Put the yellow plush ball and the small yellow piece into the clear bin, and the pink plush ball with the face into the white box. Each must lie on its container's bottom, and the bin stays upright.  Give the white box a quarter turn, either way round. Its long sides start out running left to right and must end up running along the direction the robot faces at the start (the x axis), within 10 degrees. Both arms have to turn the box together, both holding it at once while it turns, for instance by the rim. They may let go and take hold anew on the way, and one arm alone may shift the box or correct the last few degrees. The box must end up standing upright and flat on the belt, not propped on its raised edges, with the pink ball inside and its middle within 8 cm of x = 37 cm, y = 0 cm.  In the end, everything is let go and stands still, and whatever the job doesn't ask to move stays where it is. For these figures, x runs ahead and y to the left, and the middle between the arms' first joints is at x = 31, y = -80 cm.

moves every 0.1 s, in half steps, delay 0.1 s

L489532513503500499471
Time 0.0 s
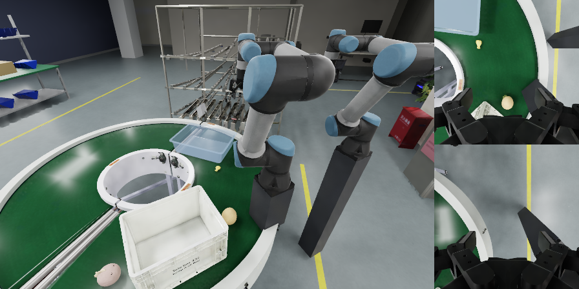C533 R668603572499600501596501471085 L535602508502600502596499471085

L479564525505502498471
L462610541508502497471
L448648555511504496490
L439674564511504496486
L435690568513504496500
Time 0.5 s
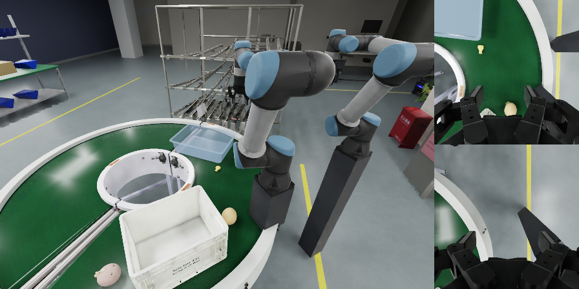C533 R668603572499600501596501471085 L530615514503600506595499470056

L432698569513504496500
L430702568513504496500
L430704568513504496500
L431706566513504496500
L431706566513504496500
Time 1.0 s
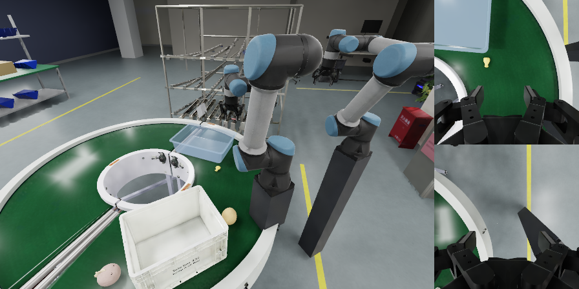C533 R668603572499600501596501471085 L520644527505599514595500468056

L432708564514504494500
L437710560514504494500
L441712555514504494500
L446716549513504496500
L452718543513504496500
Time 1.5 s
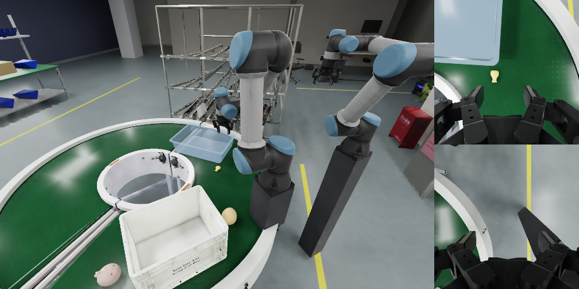C533 R668603572499600501596501471085 L510674537508597522594500466056

L460720536511502496500
L465722530506502496500
L473724522
L479726516
L487714509
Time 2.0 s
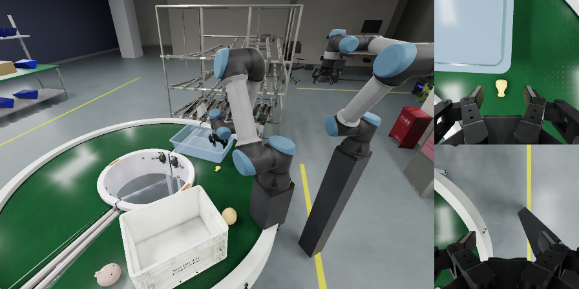C533 R668603572499600501596501471085 L504707543510596526594500465056

L492702503
L496648498
L498600495
L501558494
L501530494
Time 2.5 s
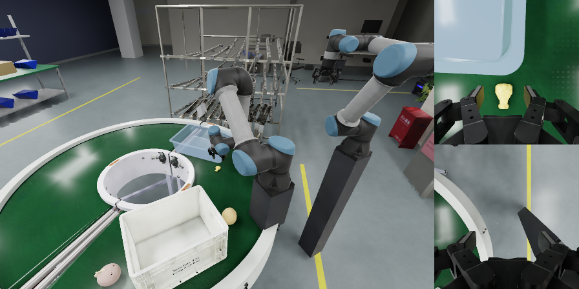C533 R668603572499600501596501471085 L503730544510596526593500465056

L501516494
L501508494
L500506496
L500504496
L500504496
L500504496
L501504494
L501504494
L502504496
L502504496
L502502496
L502502496
hold
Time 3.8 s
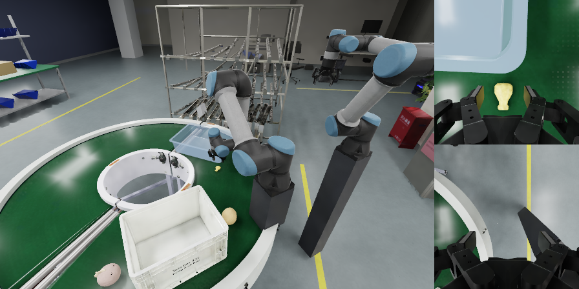C533 R668603572499600501596501471085 L503732544510596526594499465056

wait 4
L498526495
L497552492500502500500
L495570493
L496580496
L496576498
L497570501
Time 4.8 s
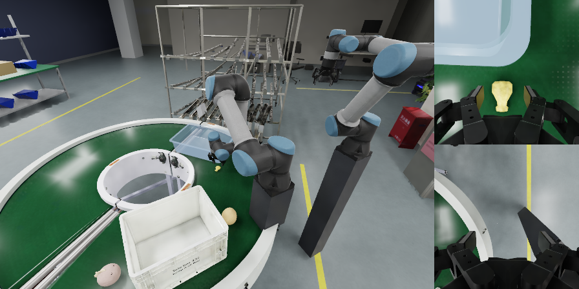C533 R668603572499600501596501471085 L503741542511596526593499464056

L496550503
L496532503
L496518503
L498508504
L498504504
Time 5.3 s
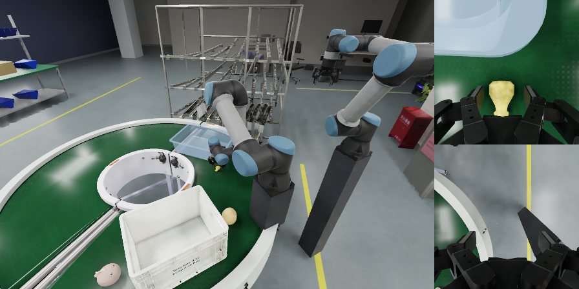C533 R668603572499600501596501471085 L503747542511596526593499464056

L497500505
L497500505
L497500505
L498500504
L498500504
L498498504
L498498504
L498498504
L498498504
L498498504
L498498504
L498498504
L498498504
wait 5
L497502501500500500460
L496502504500500500460
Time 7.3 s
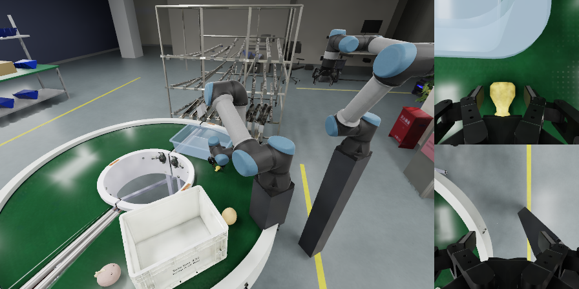C533 R668603572499600501596501471085 L503747543511596526593499464056

L496502504500500500460
L496502503
L499502502500500500460
L500502500500500500467
L501502498500500500467
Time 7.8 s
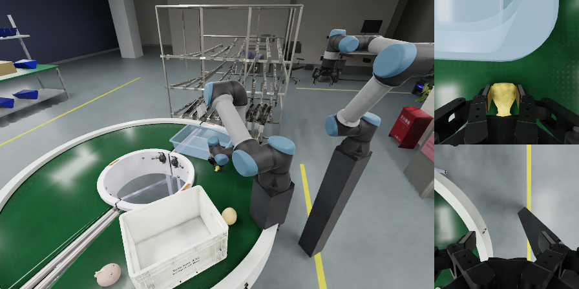C533 R668603572499600501596501471085 L502747543511596526593500464033

L501502498500500500467
L501474498
L501446498
L501400498
L502360496
L498328504
L496306509
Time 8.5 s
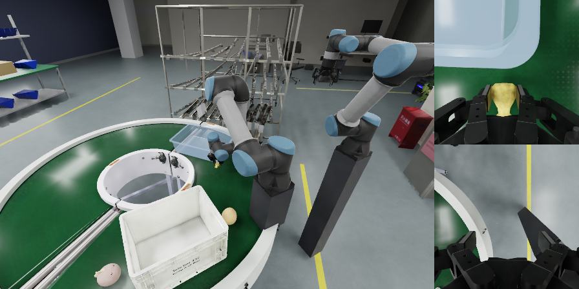C533 R668603572499600501596501471085 L502735544510596526593500464033

L476310539
L457320568
L431360606
L413398638
L398434659
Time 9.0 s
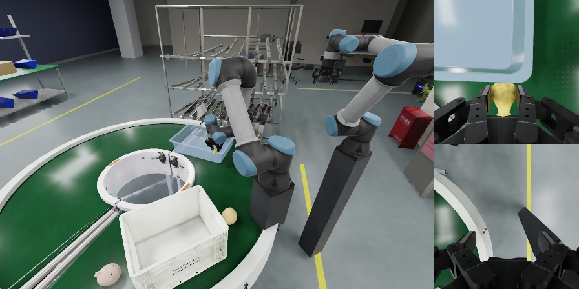C533 R668603572499600501596501471085 L496709554511596526593500464033

L391462674
L386480682
L384492683
L384508683
L385520682
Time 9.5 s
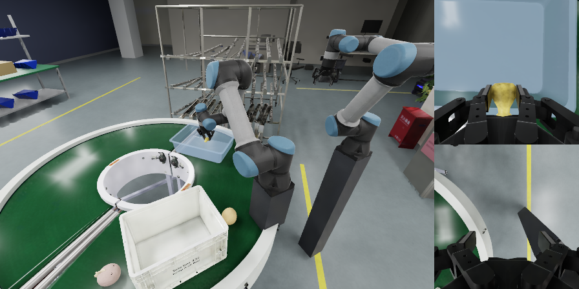C533 R668603572499600501596501471085 L478704581510596527593500464033

L394562666
L404598651
L430644613
L452680579
L473694545
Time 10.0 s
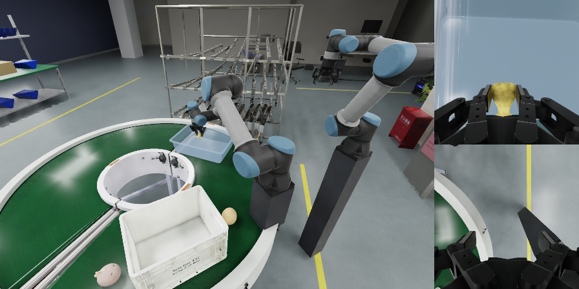C533 R668603572499600501596501471085 L464715604510596527593500464033

L487698522
L496674509
L499650502
L501606498
L502570496
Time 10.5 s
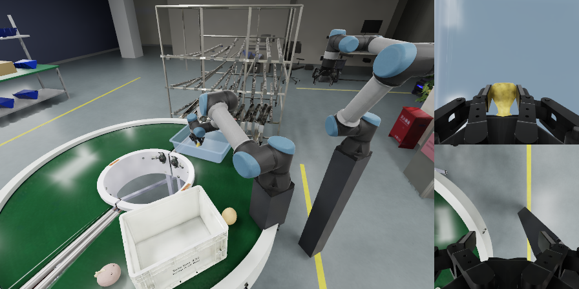C533 R668603572499600501596501471085 L462740607510596526593500464033

L503542495
L503526495
L504516497
L504508497
L503504499
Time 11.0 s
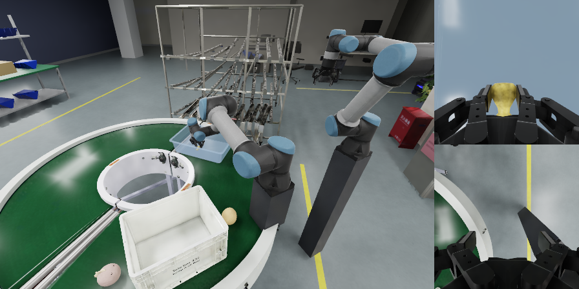C533 R668603572499600501596501471085 L462746607510596526593500464033

hold
hold
hold
L503500499500500500540
L502498496500500500540
L502476496500500500540
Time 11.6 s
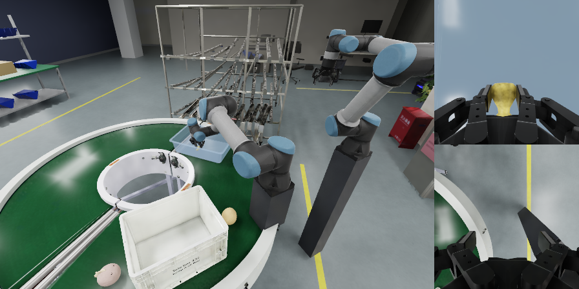C533 R668603572499600501596501471085 L462746607510596526593500464033

L504452497500500500540
L503406499500500500540
L502366501500500500528
L497328492500500500513
L493304483500500500512
